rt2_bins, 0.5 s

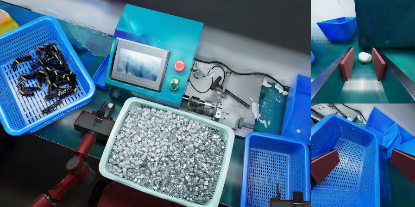R 394 -424 168, 79 -1 -61, 28 -88 37, 92. L 503 298 20, 94 0 -33, 0 -100 0, 31. Camera 173 -26 1096, 35 12 -93, 33 -94 0

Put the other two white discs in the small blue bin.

0 128 128 128 128 128 128 0 130 128 124 128 129 128 193
